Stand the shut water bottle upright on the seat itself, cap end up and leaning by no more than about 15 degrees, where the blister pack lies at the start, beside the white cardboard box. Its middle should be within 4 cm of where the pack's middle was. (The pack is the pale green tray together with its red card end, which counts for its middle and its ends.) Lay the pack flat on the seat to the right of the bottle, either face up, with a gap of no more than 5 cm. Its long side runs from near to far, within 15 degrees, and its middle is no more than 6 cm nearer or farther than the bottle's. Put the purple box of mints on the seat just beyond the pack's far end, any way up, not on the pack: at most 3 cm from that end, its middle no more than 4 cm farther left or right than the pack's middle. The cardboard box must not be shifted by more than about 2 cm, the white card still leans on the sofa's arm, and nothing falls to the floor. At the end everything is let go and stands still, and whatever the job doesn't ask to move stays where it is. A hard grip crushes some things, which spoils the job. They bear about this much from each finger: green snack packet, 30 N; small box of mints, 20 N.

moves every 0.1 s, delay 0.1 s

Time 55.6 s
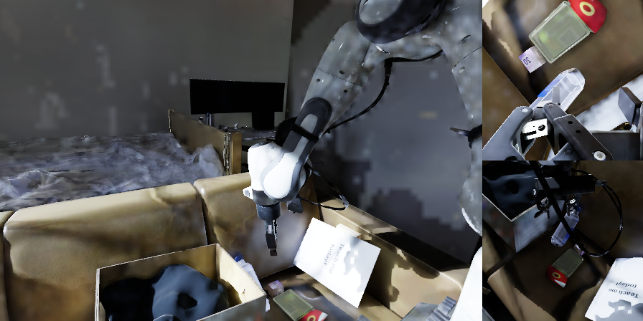C518 R528630409517598496484498401062e571475362

R497495491498499503500
R497495491498499503500
R497495491498499503500
R498495493
R499496496
R500497498
hold
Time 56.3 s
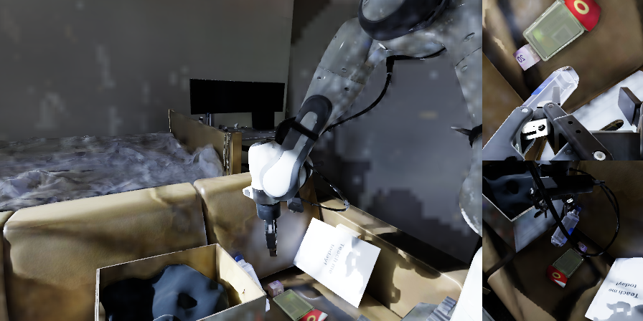C518 R527629407515599494485496401062e571474361

hold
R498501501
R498501501
R498501501
R499501501
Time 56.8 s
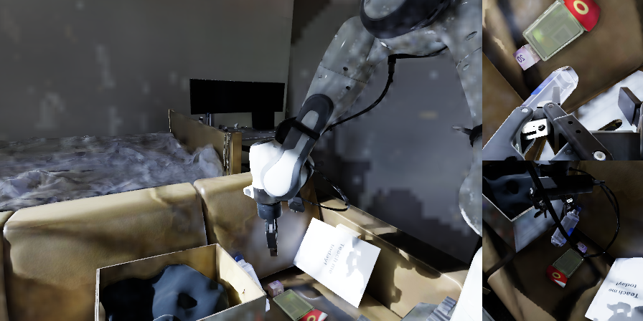C518 R527628407515599494485496401062e572473360

R499501501
R499501501
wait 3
R491508511501508501494
R483514522503516503494
R484514522503515503500
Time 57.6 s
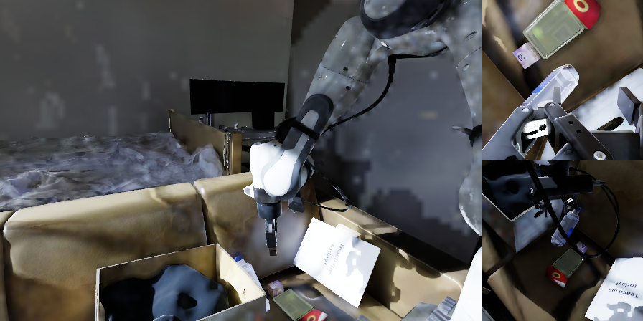C518 R527628408513599494482497402058e571474361

R479521529503519503500
R475527532503522503500
R478525527503518502500
R476529529503520502500
R474531531503523502500
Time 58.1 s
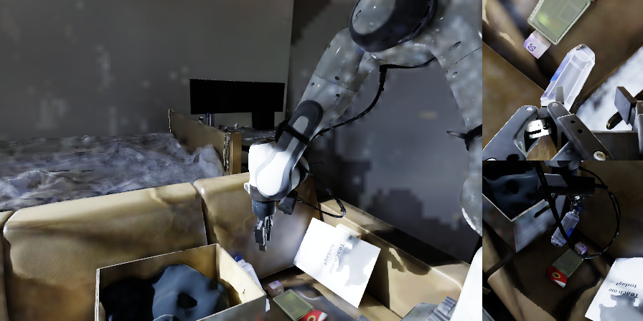C518 R521631416506600496461499408056e569478365

R479527526503518502500
R477531528503520502500
R476535529503522502500
R481530524503518501500
R478534525503519502500
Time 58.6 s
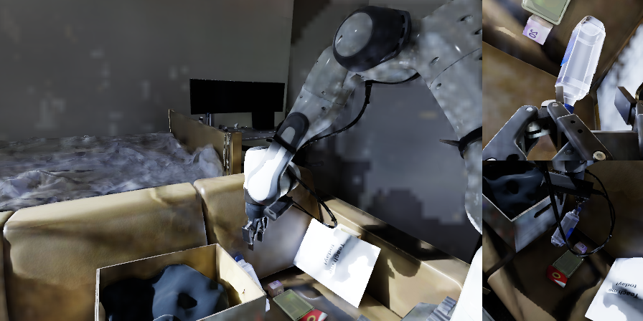C518 R513638425501600499440499420056e565486370

R477537526504521502500
R481532522503518501500
R482533521503516501500
R483532520502513500500
R484530519502512500500
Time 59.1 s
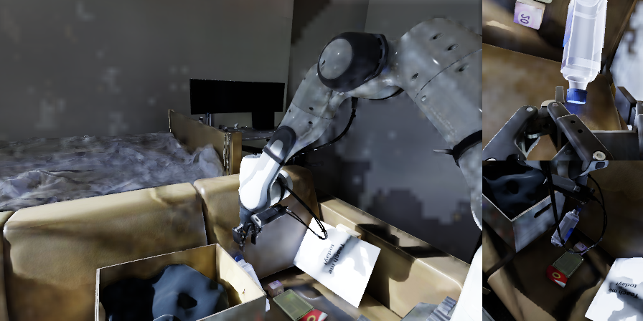C518 R507645432497600502425499434056e560495373

R486528518502510500500
R488526515501507499500
R490524512501504498500
R491523510501503498500
R493521509500502497500
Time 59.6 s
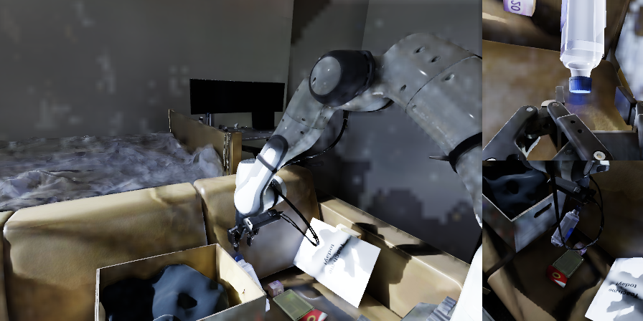C518 R503650437495600504419498441056e558501375

R494521508500502497500
R495520507500502497500
R496519505499502497500
R498517503499502496500
R500515501499501496500
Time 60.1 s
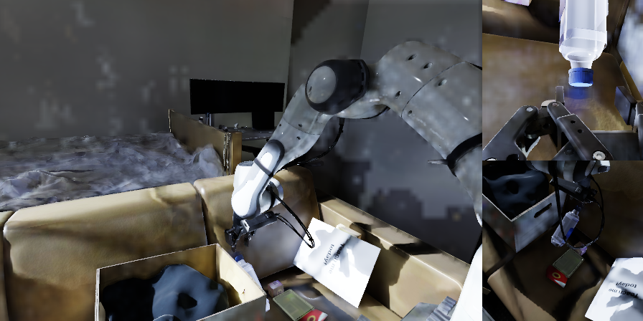C518 R500653440494600505419498441056e556505376

R500514500499501496500
R501513499499501496500
R502513499499501496500
R502513498499501496500
R502513498499501496500
R502513498499501496500
R502513498499501496500
R502513498499501496500
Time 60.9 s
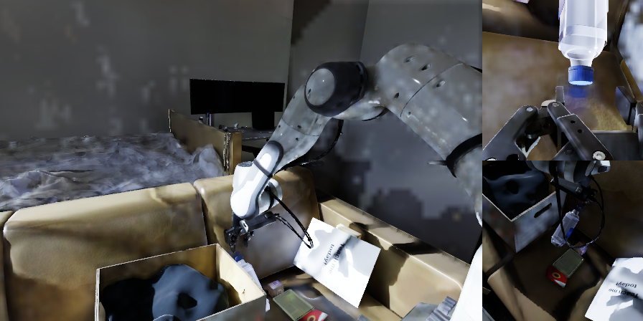C518 R500653440494600505419498441056e556506376

R501511499499501497500
R501508500
R501504501
R502501502
R502500502
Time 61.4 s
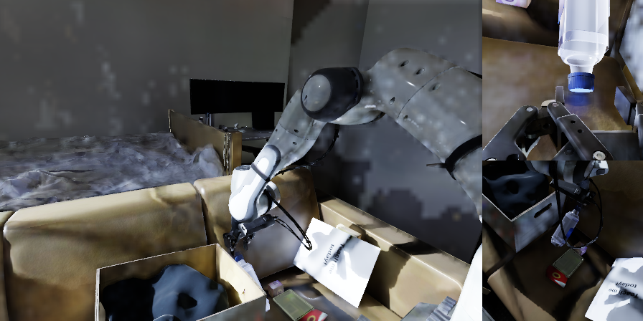C518 R500656439496600504419499442056e554508376

hold
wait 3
R501509501500504499500
R501516502500507500500
R500521502500508500500
R499522502500506500500
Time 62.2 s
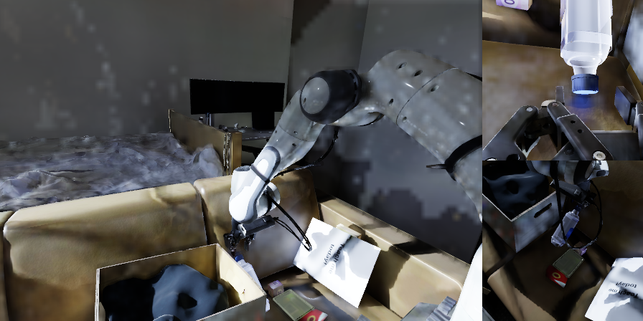C518 R501658440498600504416500445056e554510377

R498519503501505501500
R497516503501503501500
R496512504501503501500
R496510504
R496510503
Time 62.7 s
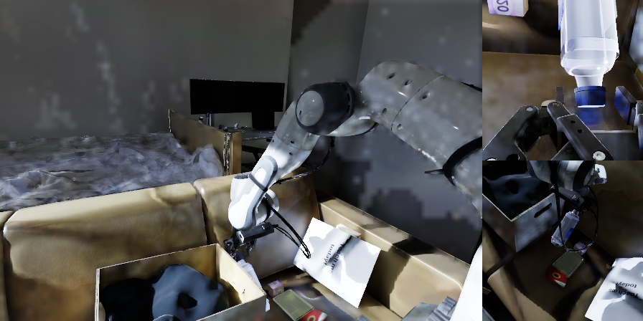C518 R501665440499600503414500450056e552515377

R497510503
R497509502
R497506502
R497504502
R497501502501500502465
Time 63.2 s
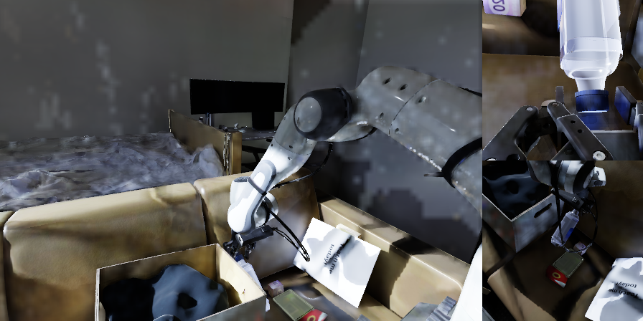C518 R501668440499600503413501450056e552518378

R498500502501500502465
R498500502501500502467
R498500502501500502478
R499500502501500502488
R499500502501500502488
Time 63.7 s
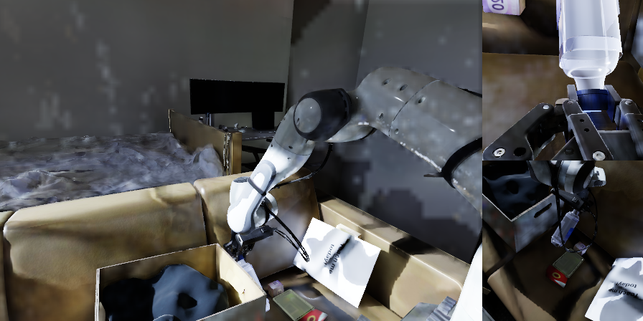C518 R501668440499600503413500450033e552518378

R499500502501500502488
R499500502
R499500502
R499500502
R499500502
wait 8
R501496498
R503491494
R506484488
R510478481501499500490
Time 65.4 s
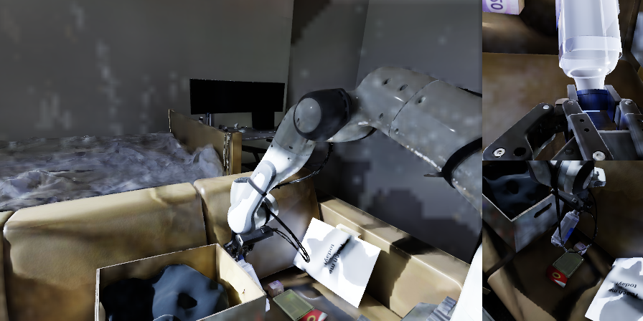C518 R501668440498600504413500451033e552518378

R514471473
R518466466
R521464460
R524463456499500497490
R526465454501501498490
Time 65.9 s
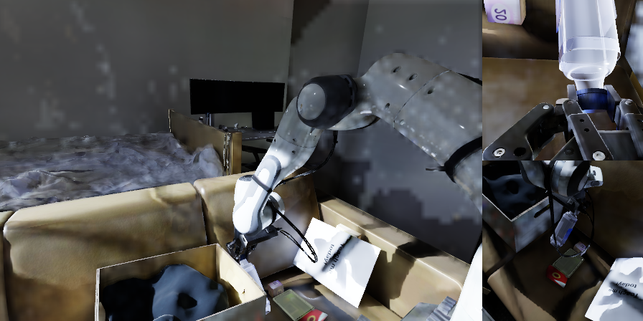C518 R503663435496600506413499450033e552510376

R527468452503501499490
R528472450505500500490
R529475449506500501490
R530479448506499501490
R530482448506499502490
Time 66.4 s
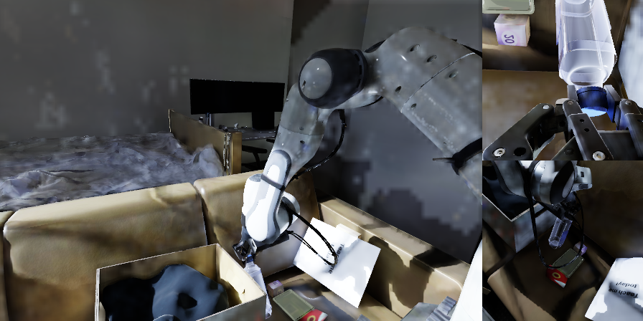C518 R509655424493599514413501451032e550499369

R529487451504499501490
R527490454503499501490
R524489460501504499490
R521487464499509498490
R519487467498512497490
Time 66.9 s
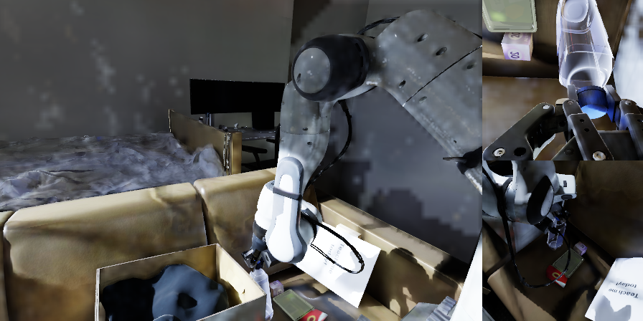C518 R515652413489597523412501452032e544494361

R516488470498512497490
R513488474498511498490
R510489479499508499490
R509490482499508499490
R509491482499508499490
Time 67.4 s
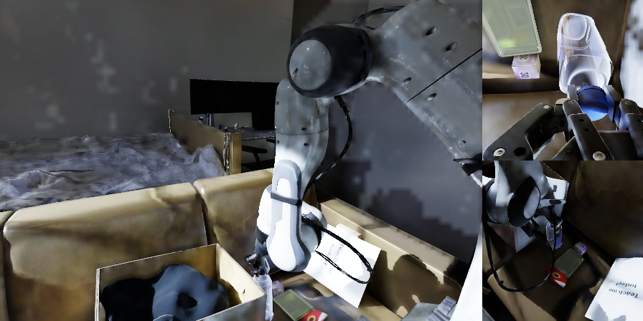C518 R518651407494597524407503464032e539492355

R509493481499508499490
R509494480498508499490
R508494482498505499490
R507494484498503499490
R507494486498502499490
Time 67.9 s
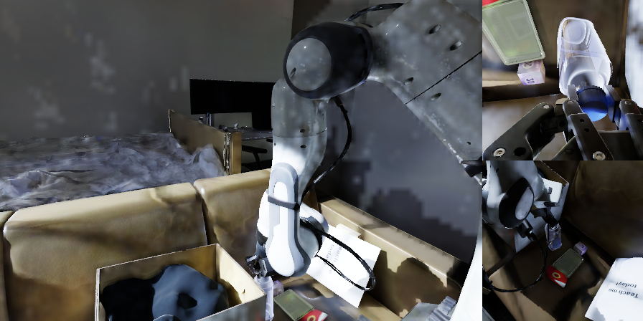C518 R519651405495597525404503472032e537492352

R506494487
R506494487
R505494488
R505494488
R505494488
R505494488
R505494488
R504495489
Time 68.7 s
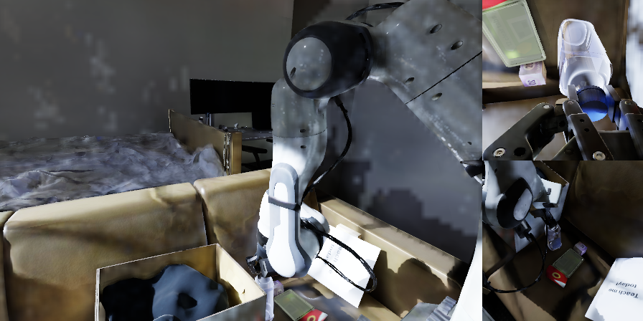C518 R520651404496597525404503473032e537492352

R503495492
R501495496
R499495499
R498495500
R498496501
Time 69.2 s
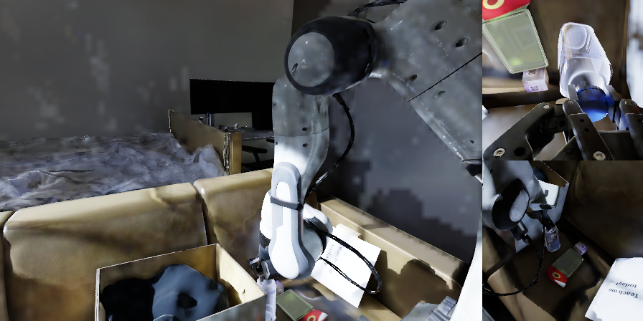C518 R522651401497597524404504473032e537491351

R497496501
R497496502
R497496502
R497493501497502499490
R497491501495505497490
R496492501494507496490
R493493503495507497490
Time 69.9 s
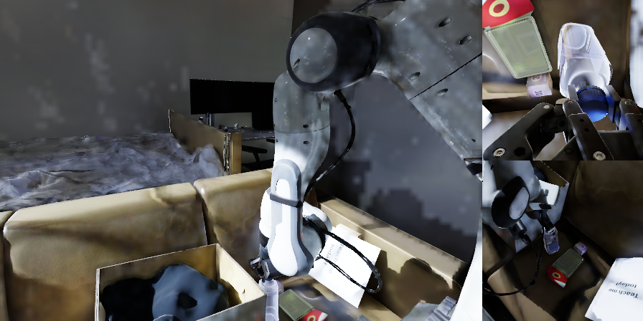C518 R523650400501598521403506476032e538489350

R490497505497505499490
R489501505
R490504505
R491506506
R491506507
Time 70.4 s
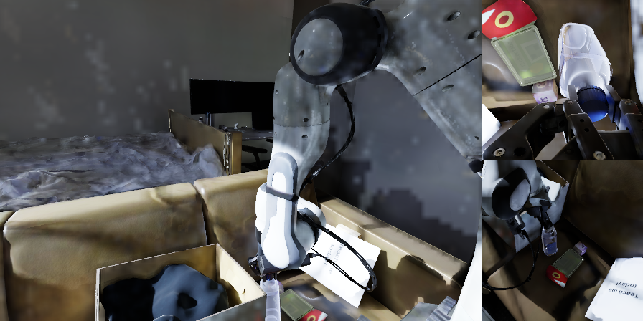C518 R523650399504598517402508480032e538487349

R492507507
R492507508
R491507508
R491507508
R491506508
R491506508
R491506508
R491505508
R491505508
R492505508
R494505507
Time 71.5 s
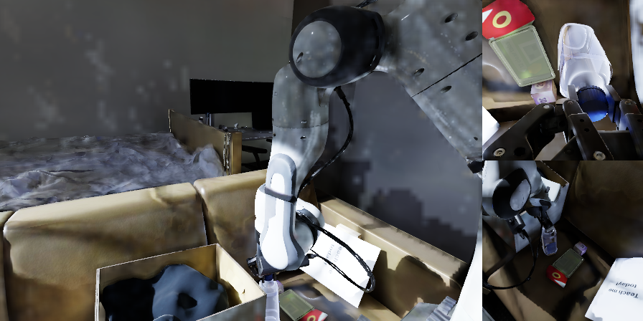C518 R522650399504598517402507481032e538488350

R495504506
R495504505
R495504505
R495504505
R495504505
R495504505
R496503505
R497503504
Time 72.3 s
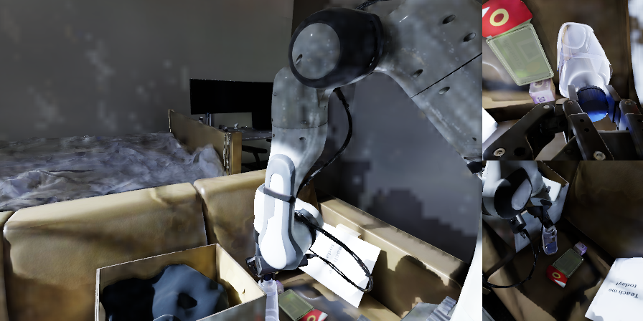C518 R522651400504598517402507481032e538489350

R498503502
R498503501
R498503500
R498503500
R498503500
R498503500
R499503500
R499503500
R499503500
R499503500
R499502500500499500514
R500501500500499500509
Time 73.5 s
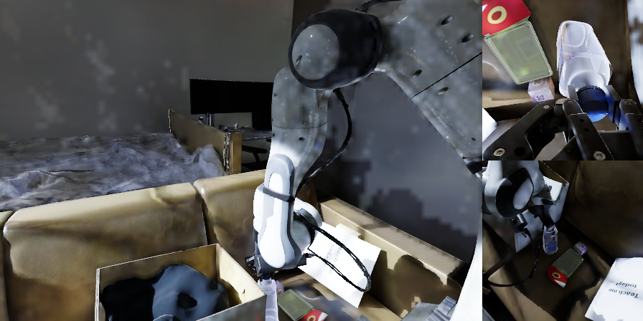C518 R521651401503598517402507481032e538489351

R500501499500499500509
R501501499500499499508
R503500499
R505500499
R505500499
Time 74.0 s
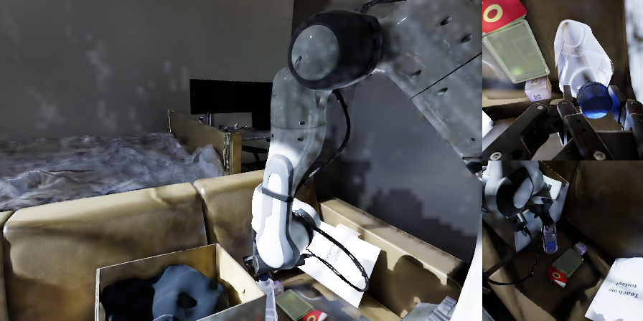C518 R520651401503598517402506481042e538489351

R506500499
R506500499
R506500499
R506500499
R506500499
R506500499
R506500499
R505500499
R504500499
R503500498
R502500498
R502500498
R502500498
R502499499
hold
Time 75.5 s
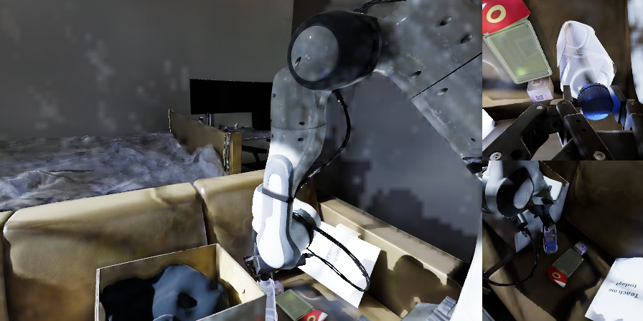C518 R521651401504598517402507480042e538489351

hold
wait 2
R500499499500500500507
R500499499500500500507
R500499499500500501505
hold
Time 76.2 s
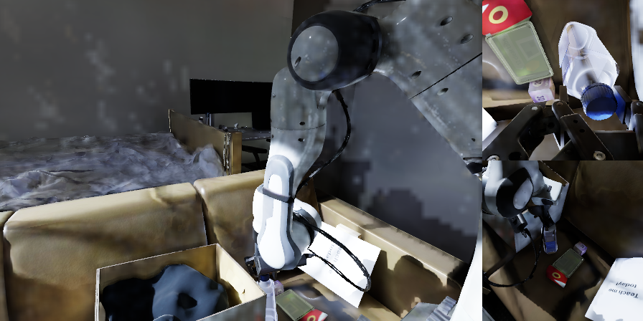C518 R521651401504598517402508480049e538489350

hold
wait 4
R498499500
R498499501500500501507
R498499500500500500507
R498499500500500500506
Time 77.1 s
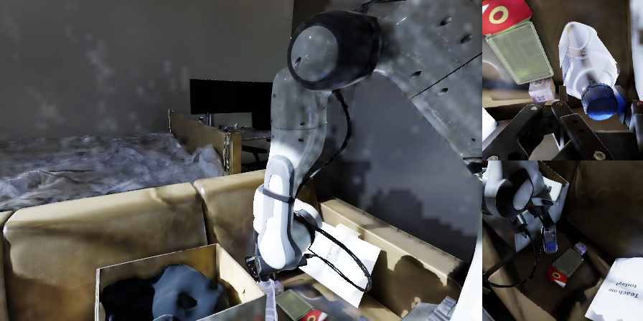C518 R522651401504598517402507480053e538489351

R498499500
R498499500
R498499500
R498499500
R498499500
R498499500
R498499500
R498499500500500500507
R498499500500500500507
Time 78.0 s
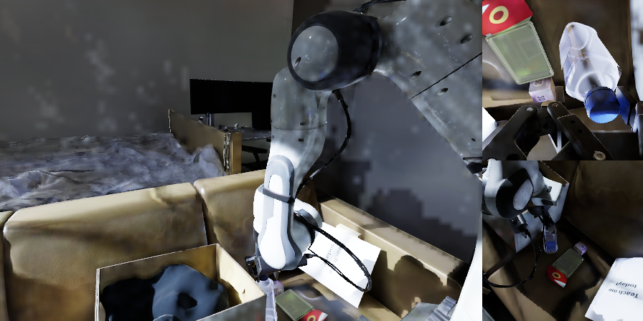C518 R522651401504598517402507480057e538489351

R498499500500500500505
R498499500
hold
hold
hold
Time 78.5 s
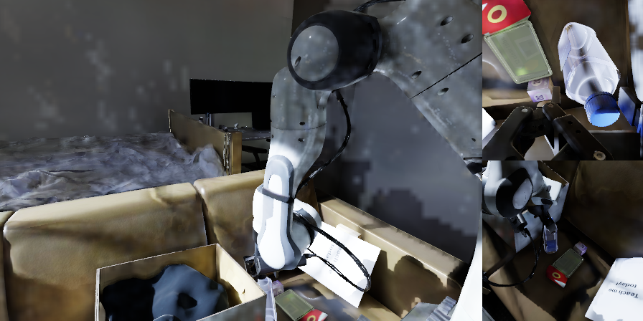C518 R521651401504598517402507480062e538489350

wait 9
R500496499
R500493497
R500485494
R502479490
R511470490
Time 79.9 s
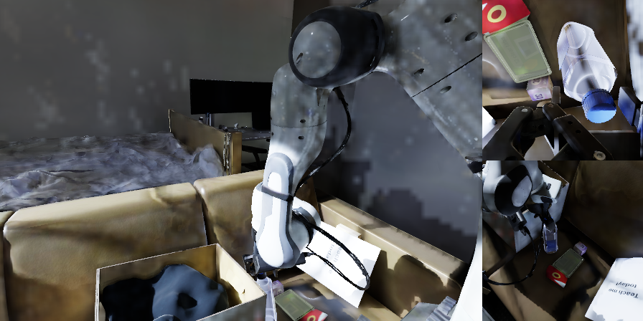C518 R520649401504598517402507480062e539487349

R519463490
R533452493
R544443495
R547442496
R546445495
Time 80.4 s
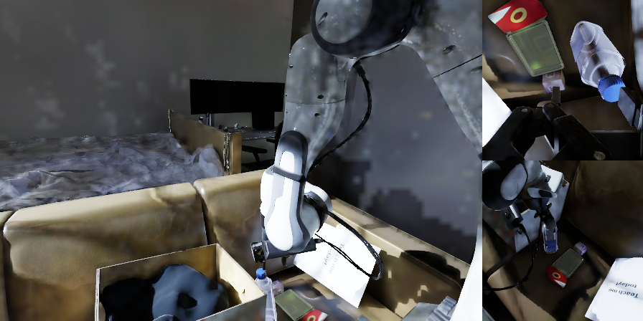C518 R528636400505598518402508482062e545477344

R531461493
R517477492499497501500
R506489493499497501500
R502496496
R501499499
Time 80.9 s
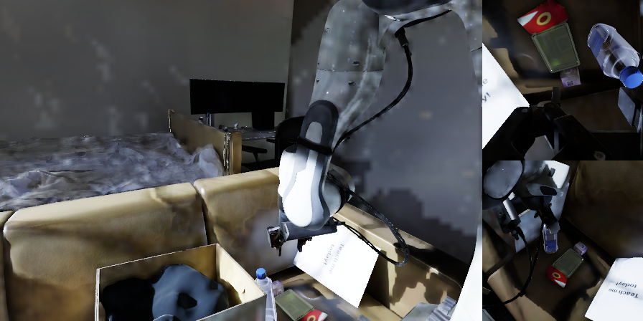C518 R537625399504599517402507483062e557466339

hold
hold
hold
hold
hold
hold
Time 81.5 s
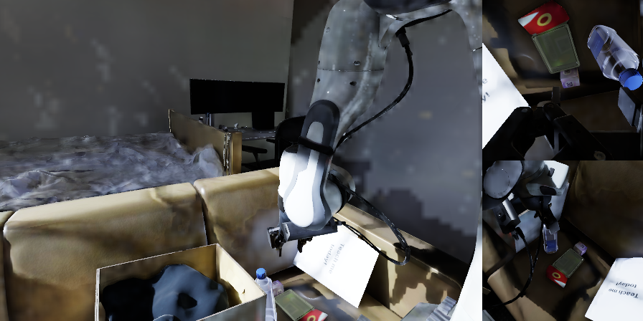C518 R537625399504599516402508481062e557466339

hold
hold
hold
hold
hold
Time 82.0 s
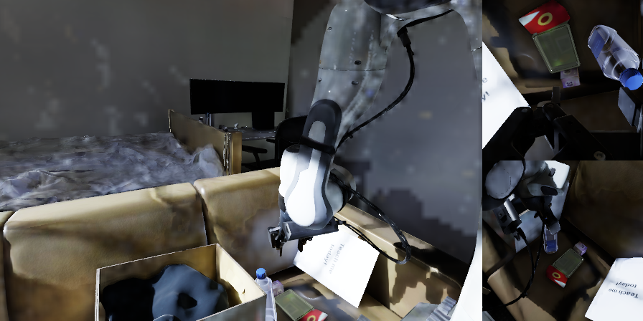C518 R538625399504599516402507480062e558466339

hold
hold
hold
hold
hold
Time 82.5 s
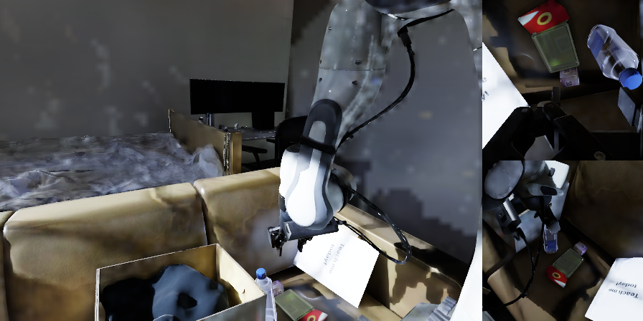C518 R538625399504599517402507480062e558465339

done
